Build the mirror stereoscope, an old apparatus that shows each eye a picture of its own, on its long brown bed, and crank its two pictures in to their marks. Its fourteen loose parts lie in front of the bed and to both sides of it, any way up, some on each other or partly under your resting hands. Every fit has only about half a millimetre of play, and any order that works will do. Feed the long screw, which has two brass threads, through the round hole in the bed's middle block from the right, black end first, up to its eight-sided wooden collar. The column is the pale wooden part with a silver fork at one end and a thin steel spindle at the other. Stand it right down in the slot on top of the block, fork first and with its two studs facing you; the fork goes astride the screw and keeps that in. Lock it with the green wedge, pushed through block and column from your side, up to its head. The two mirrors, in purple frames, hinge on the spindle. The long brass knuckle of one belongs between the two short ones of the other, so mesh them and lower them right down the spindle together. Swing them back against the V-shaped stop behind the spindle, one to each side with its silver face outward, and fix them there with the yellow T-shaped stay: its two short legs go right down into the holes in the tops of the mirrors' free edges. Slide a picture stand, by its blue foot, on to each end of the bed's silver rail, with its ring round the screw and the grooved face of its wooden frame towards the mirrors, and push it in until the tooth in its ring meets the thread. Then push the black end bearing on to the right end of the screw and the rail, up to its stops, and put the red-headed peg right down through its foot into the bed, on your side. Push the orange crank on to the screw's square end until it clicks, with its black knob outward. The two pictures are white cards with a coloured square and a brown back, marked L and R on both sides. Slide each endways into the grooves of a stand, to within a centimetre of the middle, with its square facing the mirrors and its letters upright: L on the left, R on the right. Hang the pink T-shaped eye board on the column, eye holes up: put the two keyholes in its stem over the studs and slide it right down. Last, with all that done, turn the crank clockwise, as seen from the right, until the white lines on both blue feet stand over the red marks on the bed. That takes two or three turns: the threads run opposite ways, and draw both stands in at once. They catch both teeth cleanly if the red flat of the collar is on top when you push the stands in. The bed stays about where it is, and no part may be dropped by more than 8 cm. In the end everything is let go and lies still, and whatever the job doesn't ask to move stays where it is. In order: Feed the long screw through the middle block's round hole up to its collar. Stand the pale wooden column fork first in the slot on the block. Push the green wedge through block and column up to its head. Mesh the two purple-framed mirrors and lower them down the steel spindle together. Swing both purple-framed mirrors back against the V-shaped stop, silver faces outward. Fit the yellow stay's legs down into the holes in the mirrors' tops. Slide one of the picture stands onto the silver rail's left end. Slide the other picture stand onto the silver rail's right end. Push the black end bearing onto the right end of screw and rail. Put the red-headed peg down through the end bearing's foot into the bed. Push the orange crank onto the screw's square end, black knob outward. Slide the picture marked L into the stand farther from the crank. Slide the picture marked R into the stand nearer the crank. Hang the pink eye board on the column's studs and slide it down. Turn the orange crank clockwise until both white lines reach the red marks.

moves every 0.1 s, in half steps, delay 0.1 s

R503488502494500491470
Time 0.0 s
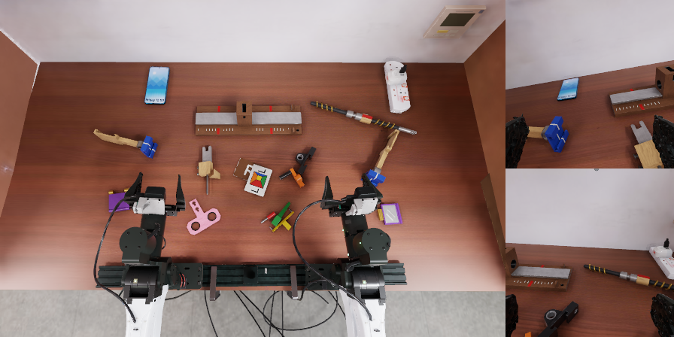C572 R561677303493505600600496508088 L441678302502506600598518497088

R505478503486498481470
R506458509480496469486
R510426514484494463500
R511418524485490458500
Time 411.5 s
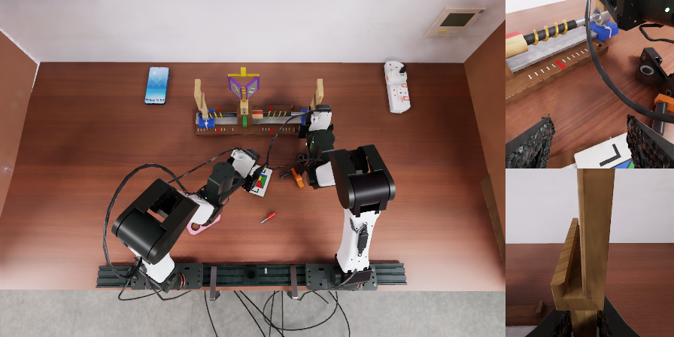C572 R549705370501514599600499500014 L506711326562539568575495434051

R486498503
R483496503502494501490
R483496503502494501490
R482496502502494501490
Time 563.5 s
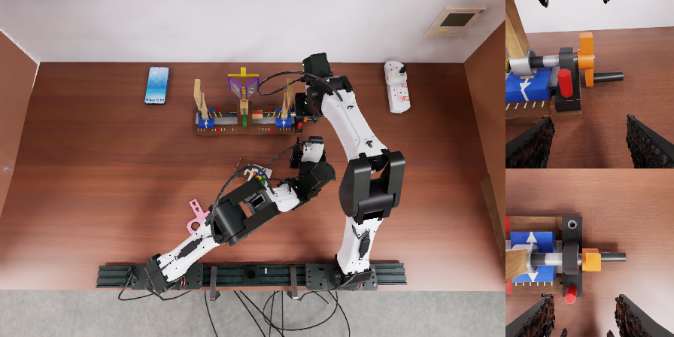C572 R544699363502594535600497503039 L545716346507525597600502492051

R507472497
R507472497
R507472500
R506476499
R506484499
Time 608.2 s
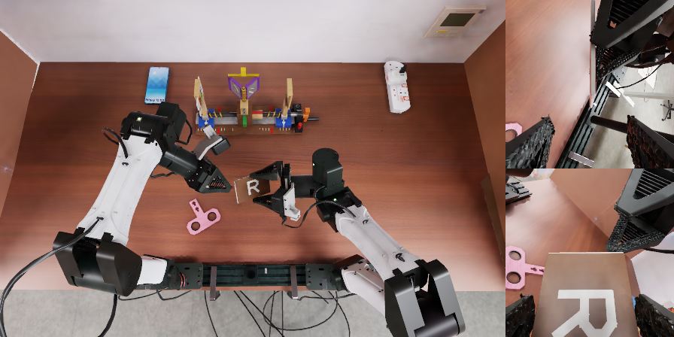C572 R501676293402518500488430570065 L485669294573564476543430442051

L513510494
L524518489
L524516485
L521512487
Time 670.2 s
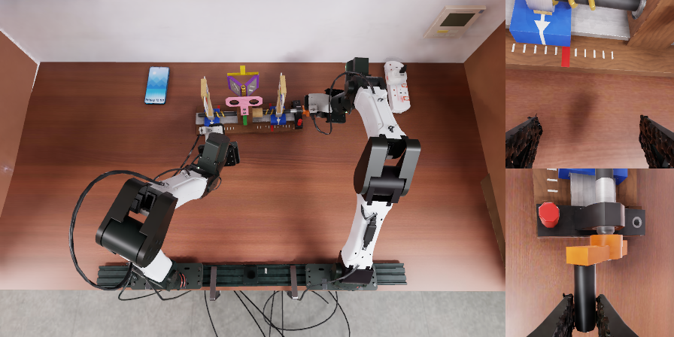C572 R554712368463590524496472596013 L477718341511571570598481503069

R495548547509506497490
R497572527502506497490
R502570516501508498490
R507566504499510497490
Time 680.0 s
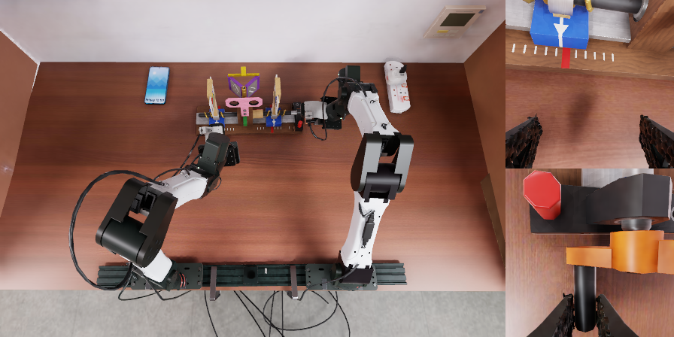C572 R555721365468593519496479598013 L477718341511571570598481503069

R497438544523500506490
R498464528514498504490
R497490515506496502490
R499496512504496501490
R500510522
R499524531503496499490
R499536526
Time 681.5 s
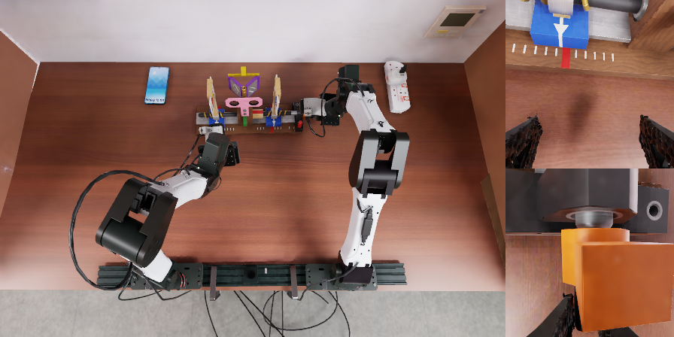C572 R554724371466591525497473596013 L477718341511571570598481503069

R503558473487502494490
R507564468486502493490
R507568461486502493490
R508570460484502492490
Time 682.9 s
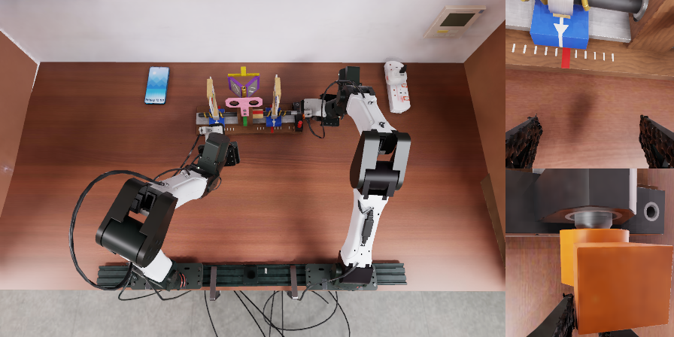C572 R554724372465589528497470595013 L477718341511571570598481503069

R502508475498504506490
R507512464
R507510454495500504490
R507508447493500503490
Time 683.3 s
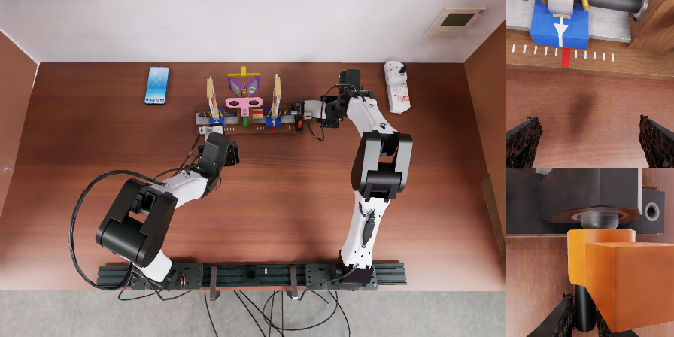C572 R554724371464588531498466594013 L477718341511571570598481503069

R507504447492500502490
R506500448492500502490
R506500456492500502490
R506500458490498501490
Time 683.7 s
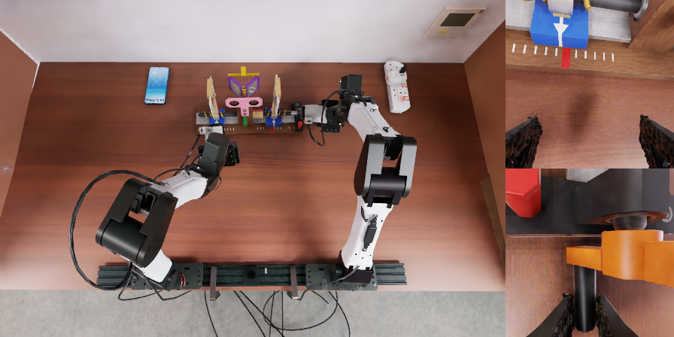C572 R554723367464588532499465594013 L477718341511571570598481503069

R506498458489498498490
R506494458491500499490
R506490456491500499490
R505492460491498499490
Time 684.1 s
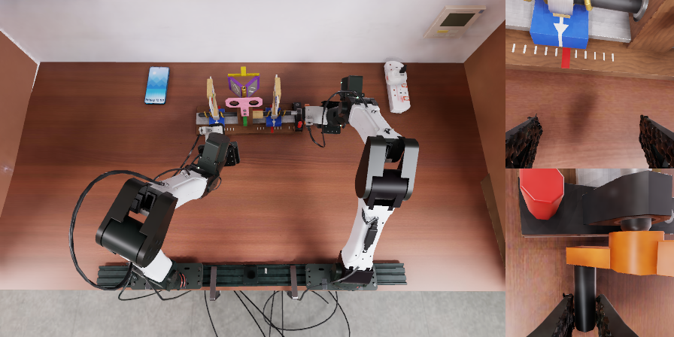C572 R554722365465588532499465594013 L477718341511571570598481503069

R506498466491498499490
R505500467491498499490
R505500467491498499490
R505500467491498499490
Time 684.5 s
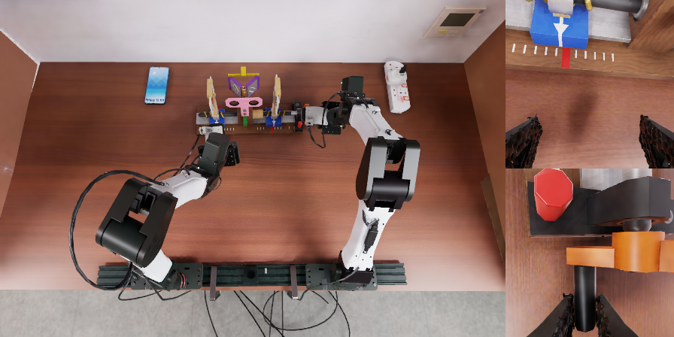C572 R554722365465588532499465594013 L477718341511571570598481503069

R505500467491498499490
R505500467491498499490
R505500467491498499490
R505500467491498499526
R505500467491498499526
R504498472493498500518
R507486490
R507490493
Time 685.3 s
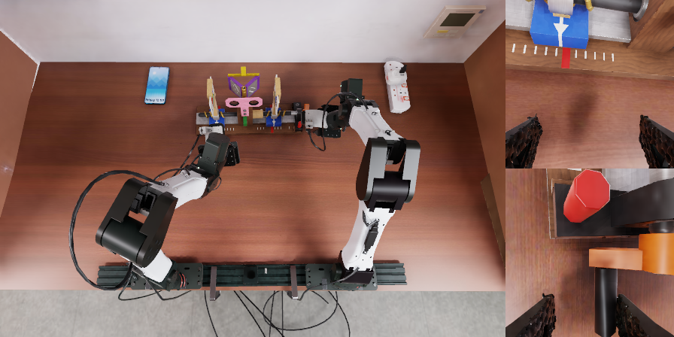C572 R554723361465589529498469595038 L477718341511571570598481503069

R506494494
R505496496
R504498498
hold
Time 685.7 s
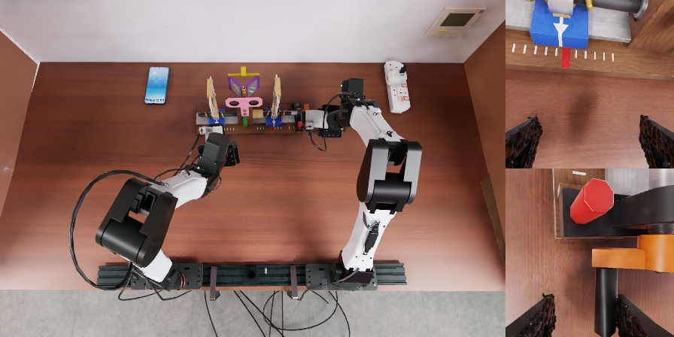C572 R554722361465589529498469595038 L477718341511571570598481503069

hold
R511464512507502500500 L475478505499506502500
R522430524513504502500 L453456509498512506500
R528420512511512505500 L434440509500520507500
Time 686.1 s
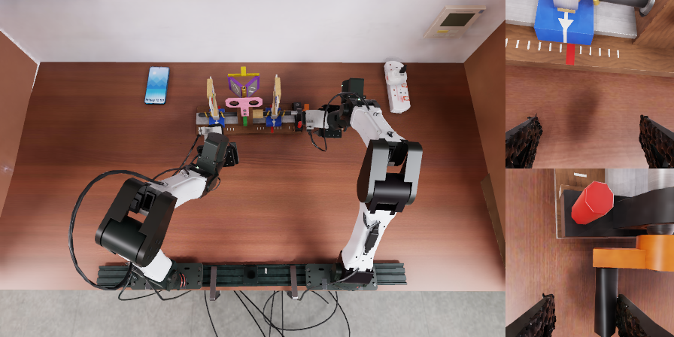C572 R554720360464589528497469595038 L474720340510573567598483504069

R532420502509522508500 L438422514504528505500
R534428492504528508500 L447428510504532505500
R533428486504532512500 L450442500501536506500
R527424489507536514500 L449448490499538504500
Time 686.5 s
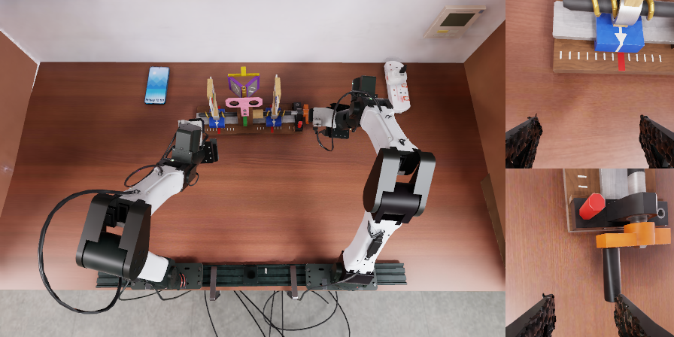C572 R557712356462588529505470595038 L460714339510578562599488500069

R522424493509534516500 L456452490501538503500
R520422492511534517500 L459440489507538500500
R519424486509536518500 L461432486509538497500
R519430486508534517500 L462428484512536496500
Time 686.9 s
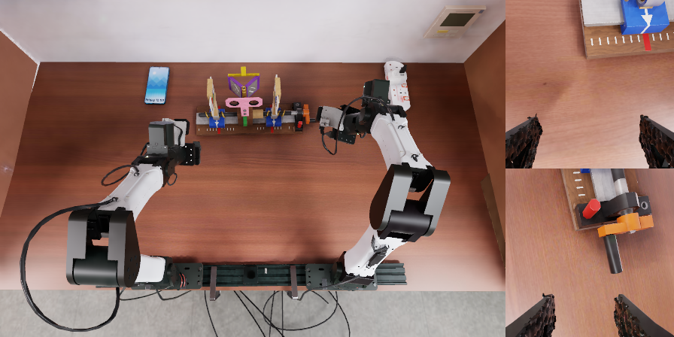C572 R559703349461585534521472594038 L448711335516582554599488489069

R518430488507536519500 L466420482517536497500
R517430485507536522500 L468418476519536496500
R515436481506536521500 L471418476522534496500
R513436480506536521500 L473414472525534495500
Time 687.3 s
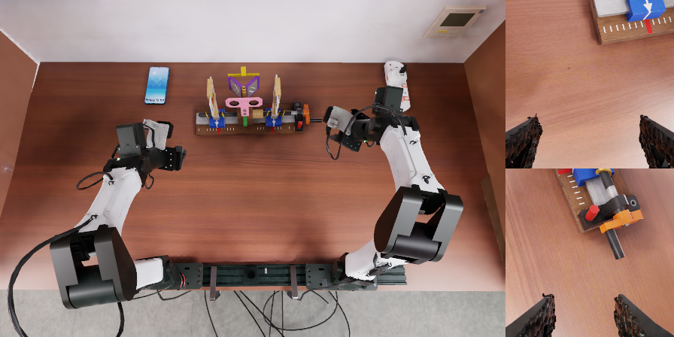C572 R561695343459582540537475590038 L439703329523582552597486479069

R513440477504536522500 L476412467528534494500
R513444477504536522500 L480414469528532494500
R512446475504536522500 L485408468534532496500
R511448473503536524500 L487406465536532497500
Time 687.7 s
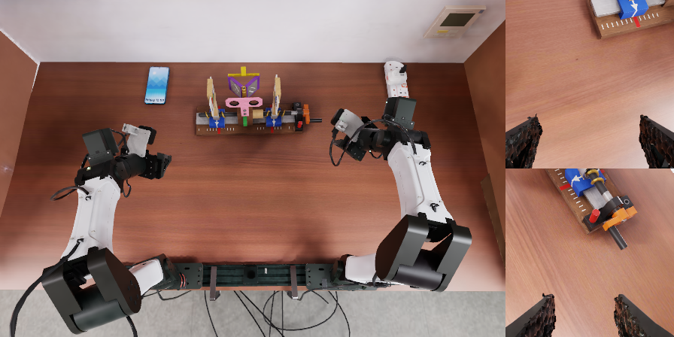C572 R562689335457578545552481583038 L432694322531578554594484470069

R510450478504534522500 L490410464536528497500
R508450470504538527500 L494408469540526498500
R507452464503538528500 L500416471537524498500
R508458477503532524500 L505430482532522499500
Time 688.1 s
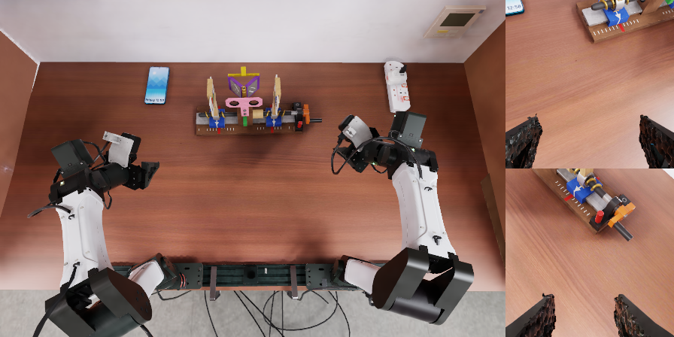C572 R562684327456574551566489574038 L428685314536572559591485462069

R506462484504530522500 L509446497526518501500
R504472483502528523500 L512462503522514500500
R506472484503526521500 L512468503517510499500
R507470493505524518500 L511472502513508499500
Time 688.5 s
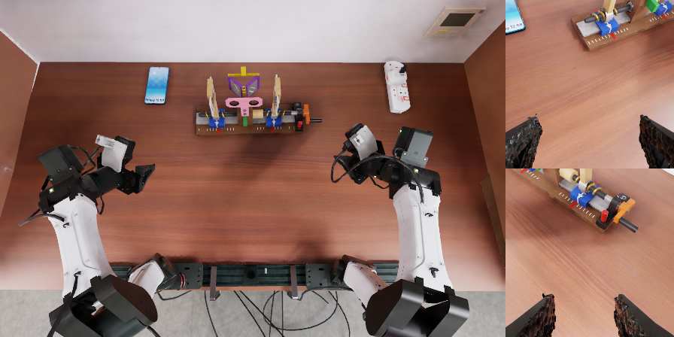C572 R561681320455570555576498565038 L428681312540568562589489456069

R509472501504518512500 L509474501513508499500
R509476504505516511500 L508474503513506499500
R509478504506516509500 L508476503510504499500
R509480501506516509500 L505482503507504500500
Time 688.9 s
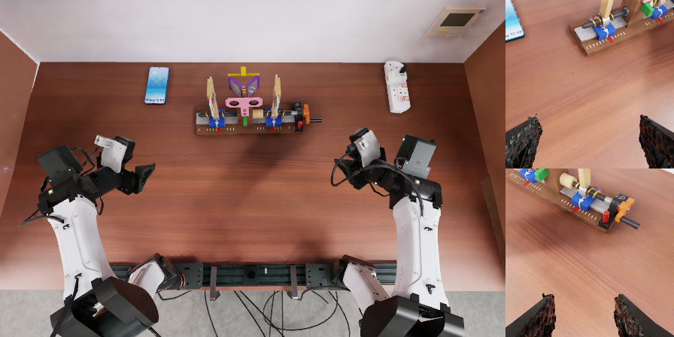C572 R560680316454567558580504559038 L428679312541565564588490454069

R509476504506516509500 L503492502
R511476505506516509500
R511478509506512506500
R513478513507510504500
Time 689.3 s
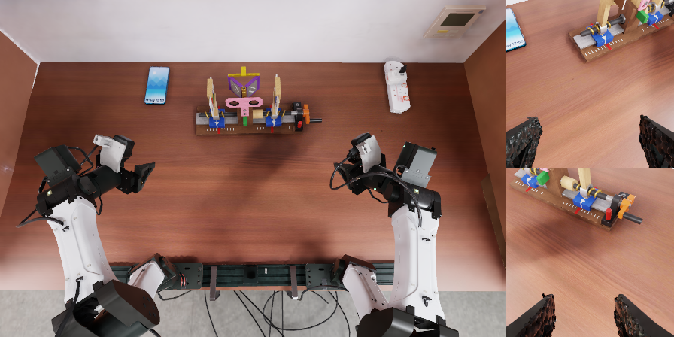C572 R560679313454566559583508555038 L429677313542563565587492452069

R512480518506508502500
R512482518507506500500
R512482518507506500500
R512482518508506498500
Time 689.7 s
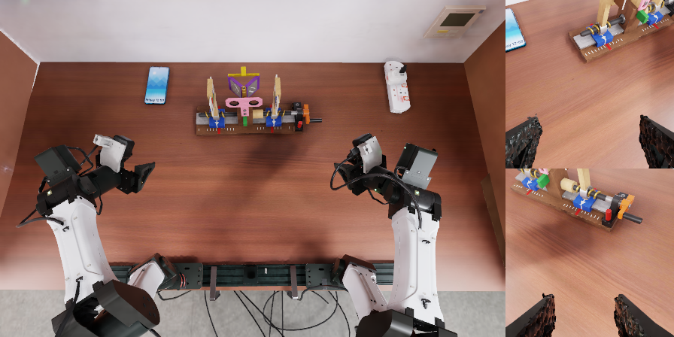C572 R560679313454565560584510554038 L429677313542563565587492452069

R511484517507506497500
R508486510506504499500
R507488507
R506490506
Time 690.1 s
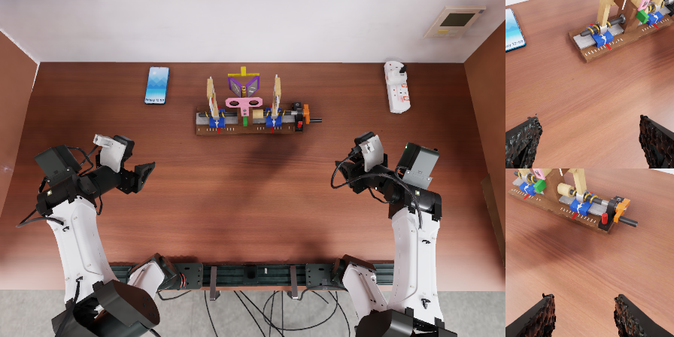C572 R561678314454564562585509553038 L429677313542563565587492452069

R504490505
R502492504
R502492504
R502492504
R502494504
R502494504
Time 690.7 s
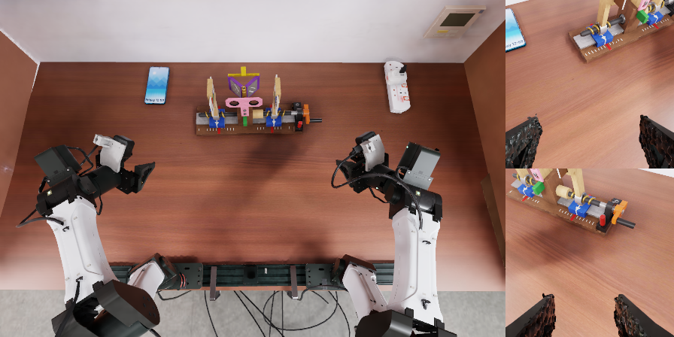C572 R561677315455563563585509552038 L429677313542563565587492452069

hold
hold
hold
hold
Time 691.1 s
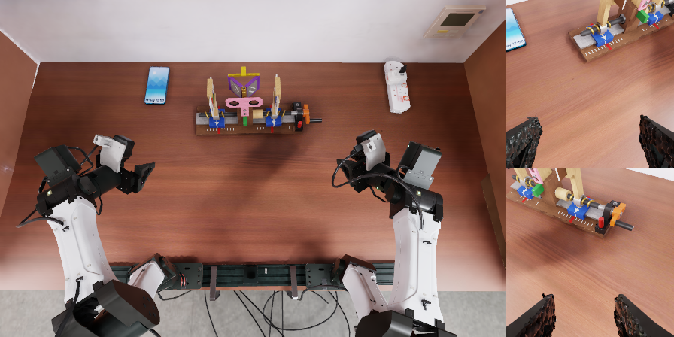C572 R561677315455563563585508552038 L429677313542563565587492452069

hold
R500502514493504503509
R500502529486510507509
R501508534476518515505
R499518531467524521500
R498520528463530526500
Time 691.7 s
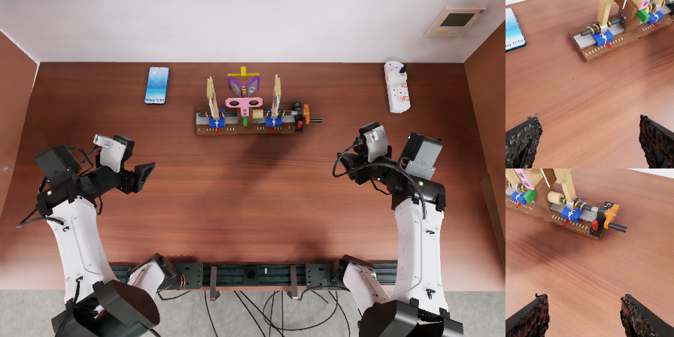C572 R562676320457565563588513547047 L429677313542564565587492452069

R497522529462534528500
R497524529464536529500
R496526528464536529500
R496526528464536529500
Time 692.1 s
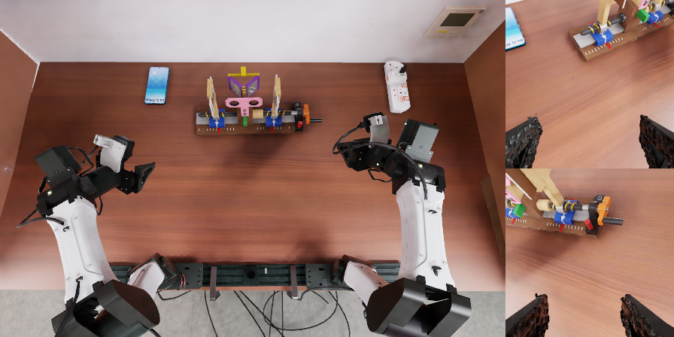C572 R563677325458569559591530529047 L429677313542564565587491452069

R496524528465536527500
R497524527465538527500
R495526526465538527500
R494528527465540527500
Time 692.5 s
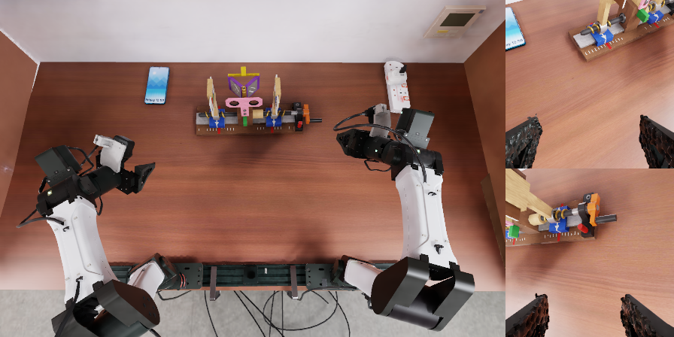C572 R564679331460572556589545507047 L429677313542564565587491452069

R494532527465540527500
R493534529463540526500
R493536532464540524500
R491538532463540523500
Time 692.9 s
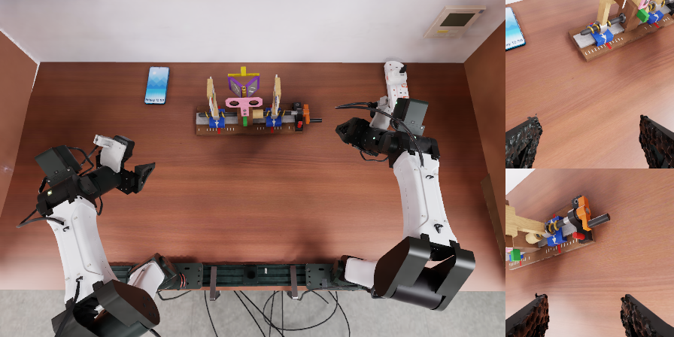C572 R564681337461575553582555482047 L429677313542564565587491452069

R489540531464540522500
R489542531464542522500
R489544531465542520500
R490546529465544520500
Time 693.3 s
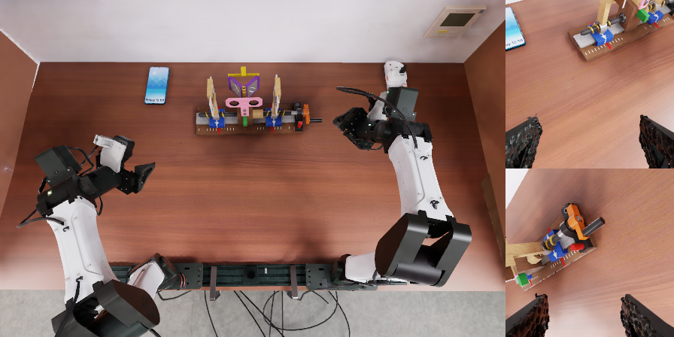C572 R563685343463579549570559459047 L429677313542564565587491452069

R490550529464544517500
R488552528464544517500
R488552528464544517500
R487554527466544515500
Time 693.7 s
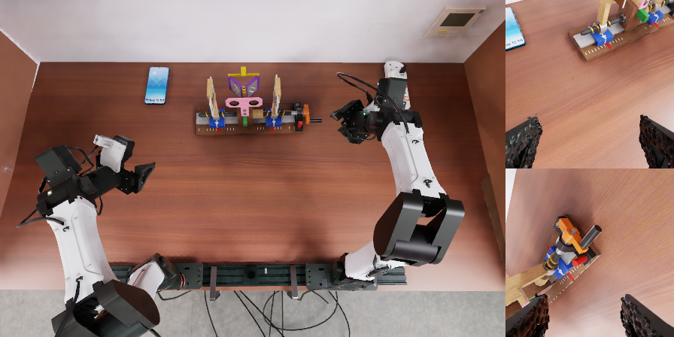C572 R562690349465582545553557437047 L429677313542564565587491452069

R487556527466546515500
R483560525467546514500
R486560522468544512500
R488550511473534508500
